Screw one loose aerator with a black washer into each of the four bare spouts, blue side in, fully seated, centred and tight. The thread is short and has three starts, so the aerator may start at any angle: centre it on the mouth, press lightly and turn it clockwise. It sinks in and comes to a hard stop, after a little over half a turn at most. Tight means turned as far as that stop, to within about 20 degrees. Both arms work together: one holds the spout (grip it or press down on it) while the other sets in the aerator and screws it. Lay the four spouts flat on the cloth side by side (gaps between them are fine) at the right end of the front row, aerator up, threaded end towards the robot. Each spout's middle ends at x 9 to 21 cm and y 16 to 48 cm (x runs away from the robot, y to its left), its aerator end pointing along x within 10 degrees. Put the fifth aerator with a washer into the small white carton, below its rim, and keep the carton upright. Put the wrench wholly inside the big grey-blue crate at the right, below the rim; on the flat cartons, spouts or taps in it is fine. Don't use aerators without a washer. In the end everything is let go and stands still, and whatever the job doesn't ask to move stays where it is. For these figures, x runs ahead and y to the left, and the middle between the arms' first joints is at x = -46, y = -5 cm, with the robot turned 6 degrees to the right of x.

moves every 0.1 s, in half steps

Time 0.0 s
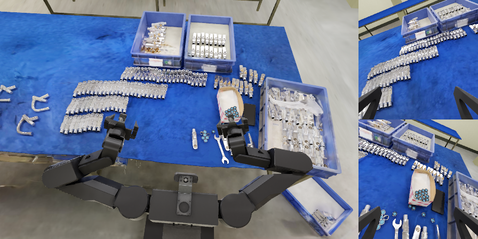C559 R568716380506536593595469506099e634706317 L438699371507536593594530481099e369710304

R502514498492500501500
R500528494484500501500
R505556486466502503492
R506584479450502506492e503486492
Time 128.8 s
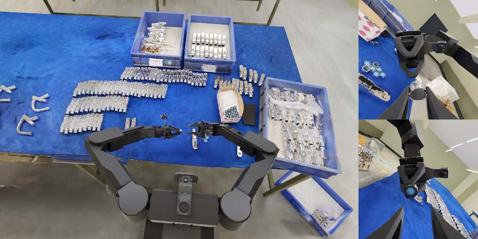C559 R515759388400492497502439579037e613727342 L503760384600506502505427431023e400720351

R509514493467528465500 L425508518489484541500
R507514489465526467500 L445494514488484549500e454438454
R512518495467530467500 L458492503488488551500e465444461
R514520495467530465500 L458492503488486547500
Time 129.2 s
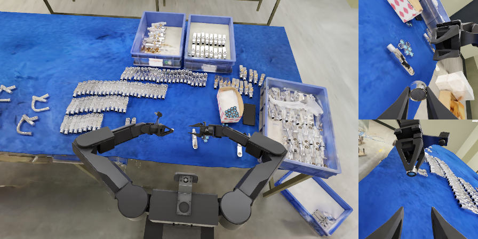C559 R517764390404521520510461592037e618720339 L491765389590543511541429443023e392710344

R511520493465530465500 L456498506488486551500
R508518495467530465500 L457496510488486551500
R508518495467530467507 L456506508486488551500e502472494
R508522495467528467507 L458512507484488553500e510486505
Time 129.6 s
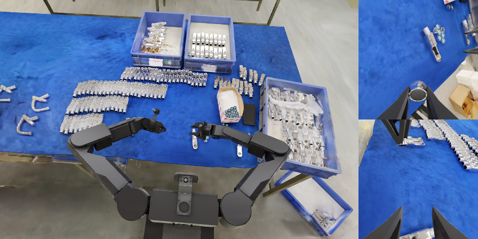C559 R520768391421551533528482594041e618714338 L479768392564576513573446458023e393700343

R508524495467528465507 L471510508486488549500
R502522498467530465500 L470516506486490551500
R498520496467530469505 L465510515488490553500e547474532
R498522496468532471500 L458512521488488555500e549488536
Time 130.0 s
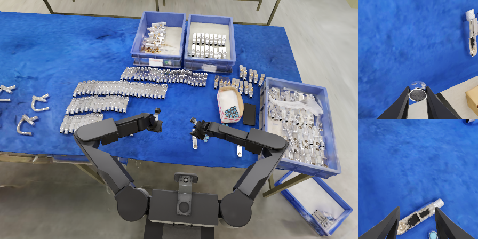C559 R523773392446577534550497587048e613708342 L471772392528596506592475469023e401696348

R502526498468534471505 L467518517488486545500
R500526500468534471500 L467524517489488543500
R500524504470540478505 L471514514495492533500e534502523
R503524510475548484500e456514530 L478498520500492520500e515510513
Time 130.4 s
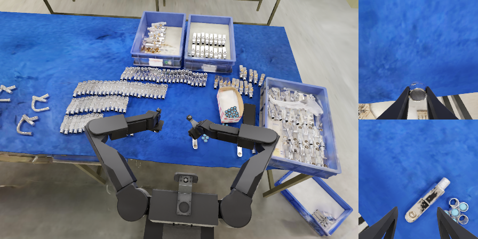C559 R524778391471592525573505568054e603706349 L466776394501600500597499476023e410695355

R511526513475552484500e460522527 L497494512500494502500
R503526514475552488500 L490508505
R501538508473552486500 L492504503
R503536510473552486500 L492500505
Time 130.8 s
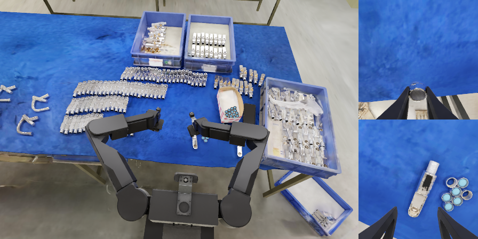C559 R527782393490598514594505534054e594708354 L466776394501600499597499477023e410696355

R503534514473552486500 L492500505
R505534514473554486500 L492500505e492514499
R503540514483534491500 L492500505e492514499
R501546512494514496500 L496502500
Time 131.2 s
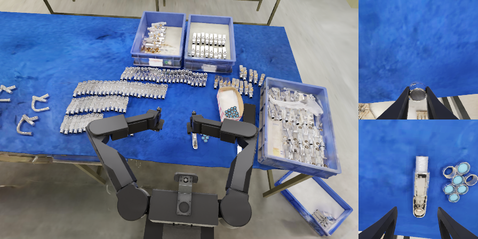C559 R527788394500600501600500506054e585711358 L466777395500600500597500476023e410698355

R506540506498506498500 L492500503
R504532502 L492498503
R500518502 L494498502
R500512502 L494498502
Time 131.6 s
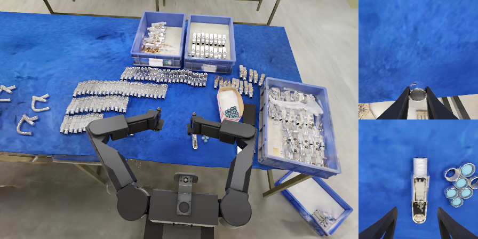C559 R528791394500600500600500504054e585714358 L466777395500600500597500476023e410698355

R500510502 L494498502
R500510502 L494498502
R500510502 L494498502
R500510502 L494498502
R500508500 L494498502
R500504500 L496498502
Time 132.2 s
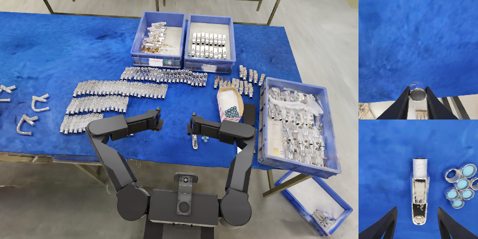C559 R528792394500600500600500504054e584715359 L466777395500600500597500477023e409698355

hold
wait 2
R502518502
R502536502
R504548498
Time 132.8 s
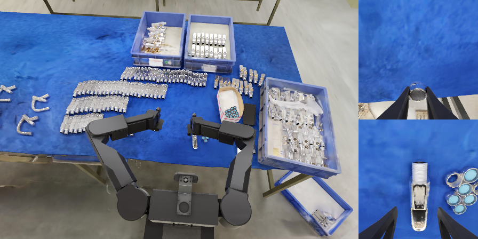C559 R528796395500600501600500504054e584717359 L466777395500600500597500477023e409698355

R504546498
R504532500
R504522502
R504516502
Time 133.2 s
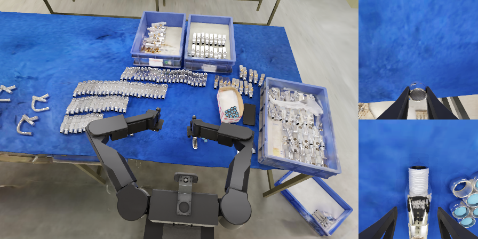C559 R528802395500600500600500504054e584721359 L466777395500600500597500477023e409698355

R504514500
R502512498
R500510498
R500506500500500500493
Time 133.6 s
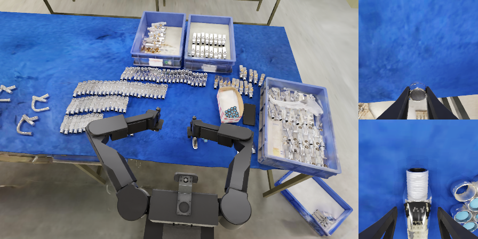C559 R529803395500600500600500503054e584722359 L466777395500600500597500477023e409698355

R502504500500500500493
R502502500500500500486
R502502500500500500486
R502502500500500500486
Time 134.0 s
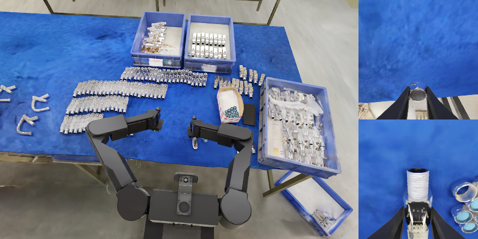C559 R528803395500600500600500504033e584722359 L466777395500600500597500477023e409698355

R502502500500500500486
R502502500500500500486
R502502500500500500486
R502502500500500500493
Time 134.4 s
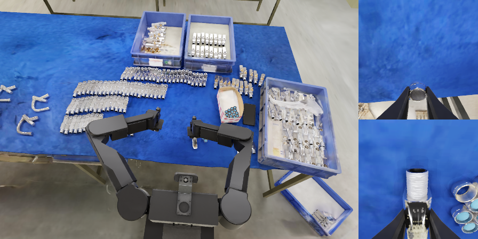C559 R528803395500600500600500504028e584722359 L466777395500600500597500477023e409698355

R502502500500500500493
R502502500500500500493
hold
R500490498
R500476498
R496448498500492500490
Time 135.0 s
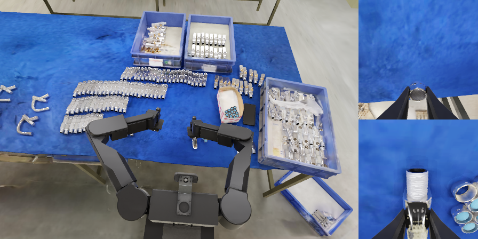C559 R528803395500600499600500504028e584721359 L466777395500600500597500477023e409698355

R494424498500486500490
R490430501504460502490
R486450503506440504490e513452493
R495478490502436498490
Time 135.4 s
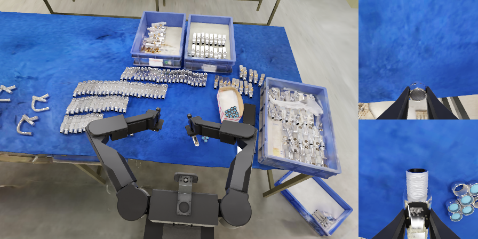C559 R526794395499600500593501536028e584713358 L466777395500600500597500477023e409698355

R493486485500436498490
R491484487500434498490
R490474495502434500490
R490472503506436500490
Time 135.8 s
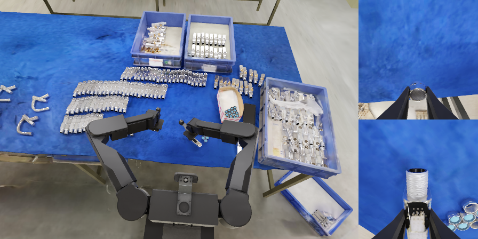C559 R522795389498600498563503577028e584711358 L466777395500600500597500477023e409698355

R492478501504438498490
R492480503504440498490
R491480507504440500490
R482478505504436500490
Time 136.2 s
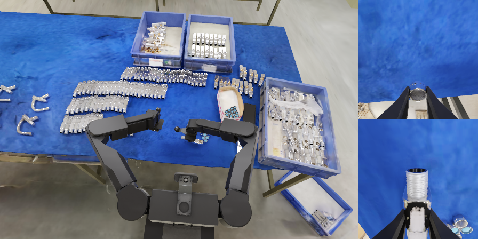C559 R521795387499600497520503598028e583709359 L466777395500600500597500477023e409698355

R483478507506436500490
R483478507506438500490
R483480507504438500490e476492506
R481480508504438500490e474496506
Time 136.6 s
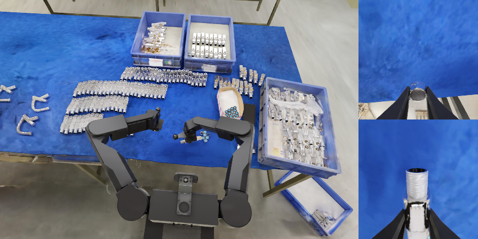C559 R519794385501600498470502596028e578708360 L466777395500600500597500477023e409698355

R474482506504440504490
R472486500504436504490
R472488496500436504490
R469490492498438504490
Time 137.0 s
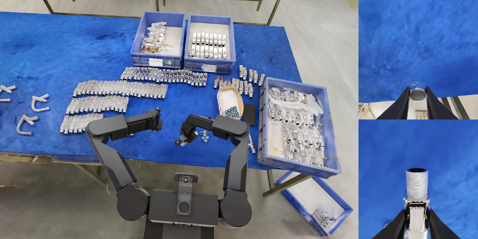C559 R517793385502600500428501570028e574711361 L466777395500600500597500477023e409698355

R465488493500438504490
R463488491500438506490
R455488484497436510490e482504503
R451486470495432510490e458406501
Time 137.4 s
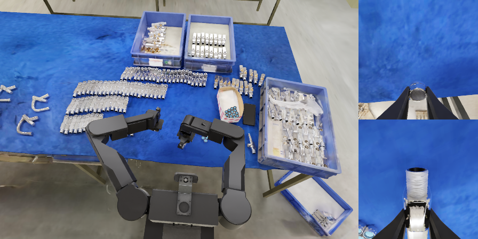C559 R511797384496600496406498535028e572719361 L466777395500600500597500477023e409698355

R474476476506418498490
R491472493511422493490
R495492488506430496490
R497512482502452494490
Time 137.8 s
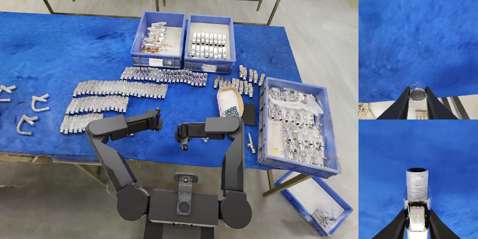C559 R508795382499600500401499485028e564701361 L466777395500600500597500477023e409698355

R495520482500472496490
R489514493502486500490
R494508496
R494500496e508514501
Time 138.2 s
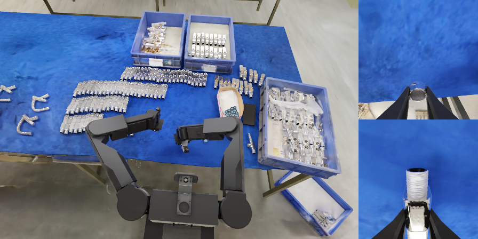C559 R508798382501600501403501477028e561701361 L466777395500600500597500477023e409698355

R494498496e508512501
R487494493
R494490498
R494488498
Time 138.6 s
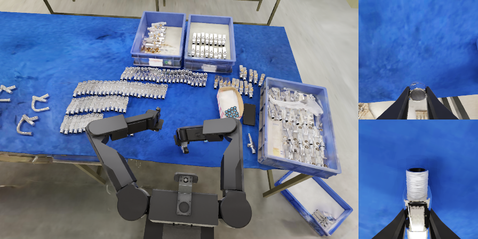C559 R508800381501600500403501476028e561704362 L466777395500600500597500477023e409698355

R494488500
R494488500
R494488500
R494488500
R494488500
R496488500
R498490502
R500492502
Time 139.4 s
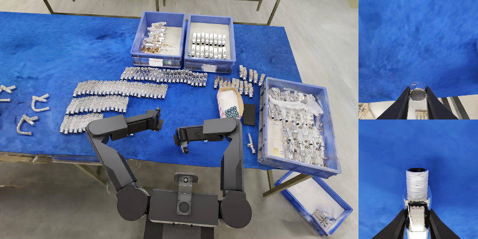C559 R507799380500600500403500476028e561703362 L466777395500600500597500477023e409698355

hold
hold
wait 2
R500510500 L500500500500500500490
R500520500
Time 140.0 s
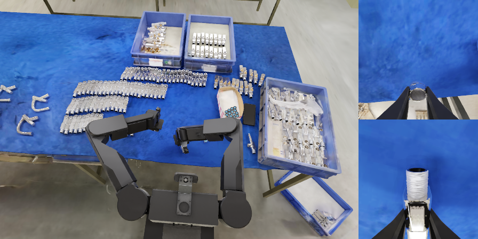C559 R507798380500600500403500476028e562703362 L466777395500600500597500477022e409698355

R502526500
R502530500
R502528498e506536506
R502524500e508534503
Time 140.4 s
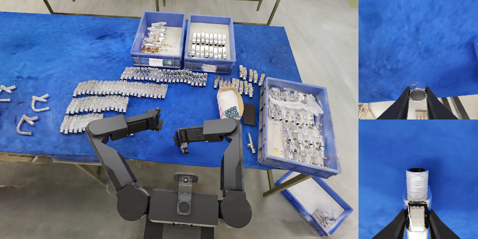C559 R507801380500600501403500474028e562706362 L466777395500600500597500477022e409698355

R500516498
R500508502
R500506504500500500515
R500504506500502500515
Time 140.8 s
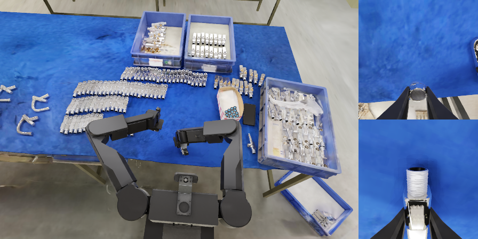C559 R507803379499600499403499475035e563708362 L466777395500600500597500477022e409698355

R502504506500502500511
R502506506
R504508506
R504506506
R507502491520502504500
R512498475539502509500
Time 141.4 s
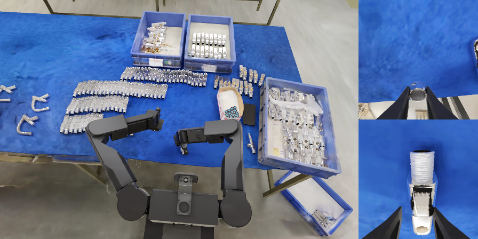C559 R508800384498599515402502478041e565710362 L466777395500600500597500477022e409698355

R509502437535496513500 L514504501498498500490
R501522418533492511500 L526508500496494500490
R498528420527492512500 L562520499494488500490
R498526428523492512500e529592490 L598534496492488499490e572552550
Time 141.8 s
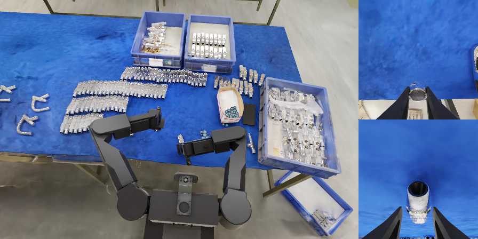C559 R510801374491590542403501477041e576723361 L471778396500600498599500487022e414700358

R500518456517496509500e517558491 L616542495490490497490e585568553
R499514468508496503500 L610542497492486497490
R497508488 L604536502492484499490
R499508490 L610532499492484497490
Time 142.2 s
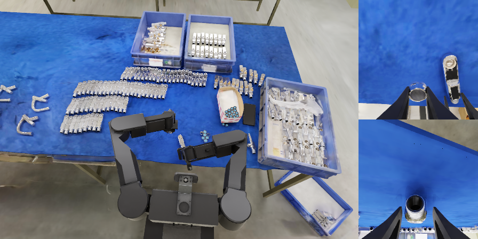C559 R510801371488586549403500476041e578730360 L490785396501600493600499498022e430711367

R501514490 L588538497494488496490e574560522
R501512492e492486505 L564544495494494498490e553560514
R499512492498500500493e488480505 L538542493494496498490
R506510500500500496493 L526534498
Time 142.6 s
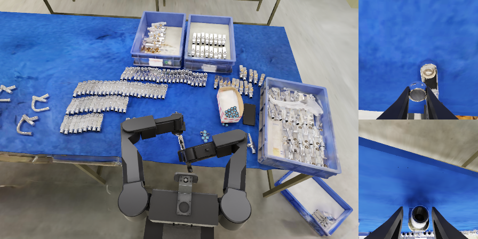C559 R511803368487587547403499475036e578729360 L500793395502599489600498503022e439720370

R500502506502500498486 L520520498
R498508500500500498486 L518514497
R498508500500500498486e486486505 L514508495
R498508500500500498486e486486505 L512506495
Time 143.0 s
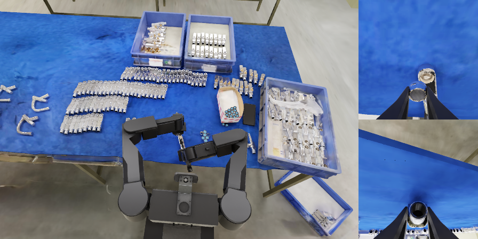C559 R510802368486587548403498476026e578727360 L501794396502599489600498504022e441722370

R498504504502498496493 L514504495
R498508500500500498493 L514504495
R498506502500500498493 L514504495
R496508502 L512504495
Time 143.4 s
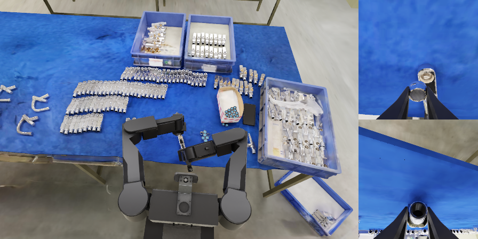C559 R511802368487587548403499475026e577726360 L501794396502599489600498504022e441722370

R496506502 L512504495
R496506502 L510504495
R498506502 L508502495
R496506502 L508502495
R498506502 L508502495
R498506502 L508502495
R498506502 L508502495
R498506502 L506502498
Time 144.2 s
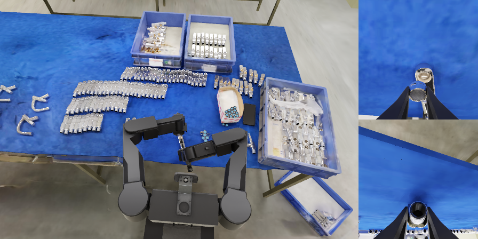C559 R511802369487587548403499475026e577726361 L502795395502599489600498503022e441722370

R498506502
R498506500
R498506500
R500506500
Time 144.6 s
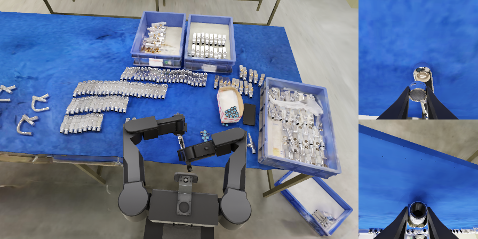C559 R510802369487587548403499475026e576725361 L503795395502599489600498503022e442722370

R500506498
R500506498
R502502500 L502500496
R502500498 L502502494
R502500500 L505502492
Re490474503 L505502490
Re490474503 L505500492
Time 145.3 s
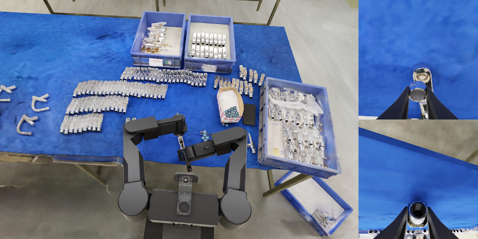C559 R510802369487587548403499476026e576724361 L503795395502599489600498504022e442723370

L504500494
L504500494
R498502498 L502500494
L504498494
L504498494
L504500494
L504498494
L502498494
L504498494
L502500494
L502498494
L504498494
L511504493
L517508491500504500490
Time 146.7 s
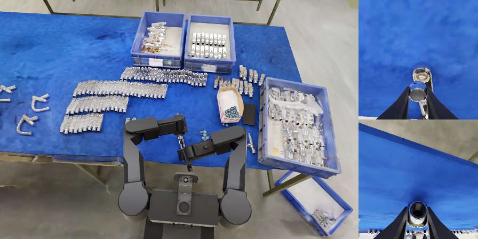C559 R510802369488587548403500475026e575722361 L504796394502599489600498504022e442723370

L515508491
L506510496
L498512502
L498512500
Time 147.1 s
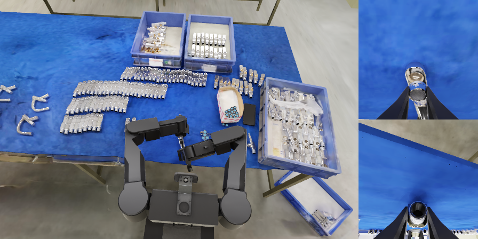C559 R510802369488587548403500475026e575722361 L506798393502599489600498502022e444725370

L498514500
L498514498
L498516496
L498514494
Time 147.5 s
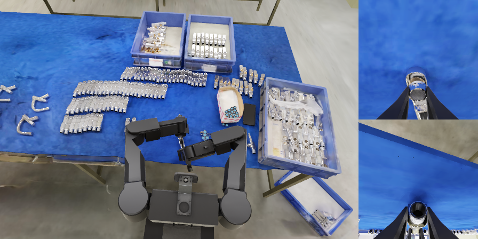C559 R511802369488587548403500475026e575722361 L505799394502600491600498502022e444726370

L499512492
L501508492
L501504492
L501504492
L501504492
L501504492
L501504492
L501504492
L502502494
L500502496
L500502496
L500502496
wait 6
L500502498500506500506
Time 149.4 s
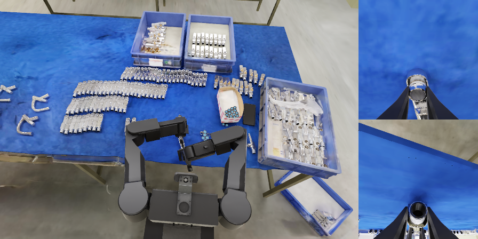C559 R511802369488587548403500475026e575722361 L505800394502600491600498502022e444726370

L500502498500510500500
L498502500500520500500
L498504498502528498500
L498504498502534498500
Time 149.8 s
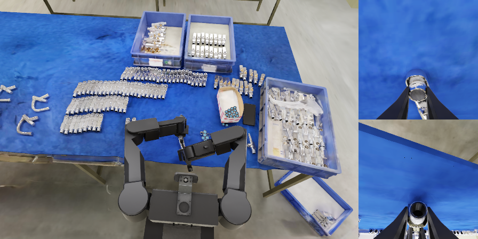C559 R511802369488587548403500475026e575722361 L505800395503599489599496488023e443724370

L498504496502540498500
L496506496504548498500
L496506496504554498500
L496508494502554498500
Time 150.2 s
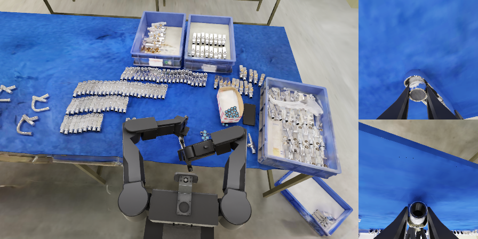C559 R511802369488587548403500475026e575722361 L506800395502599490589493455023e441721370

L496508494502554498500
L496508496502552496500
L496508498502552496500
L496508496500552496500
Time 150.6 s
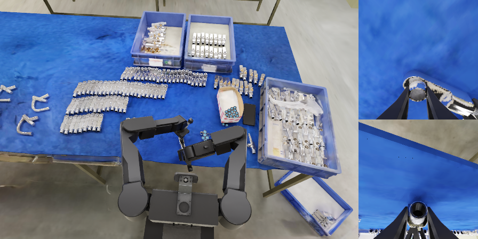C559 R511802369488587548403500475026e575722361 L505800395502600491564491424023e440719370

L496508496500552496500
L496508496502552496500
L498508496502552496500
L496508496500550496500e514486503
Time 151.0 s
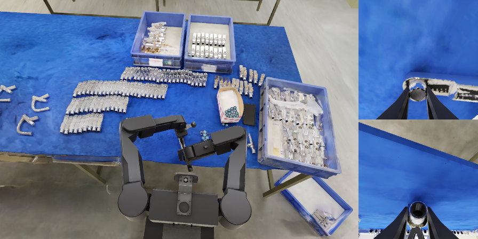C559 R511802369488587548403500475026e575722361 L505800395503600491530490405023e440717370

L498508496500552496500e518488503
L500506498502554498500
L502506498500552498500
L500504500502552496500
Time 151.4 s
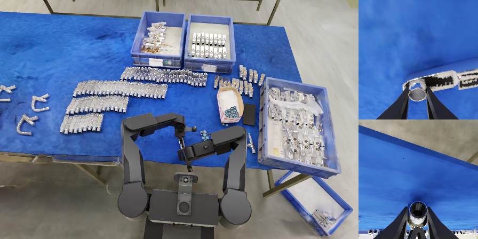C559 R510802369488587547403500475026e575722361 L505801395502600491491491401023e443716370

L502502498502552496500
L502504498500550496500
L504504500500552496500
R502502502500500500486 L504502500500544496500
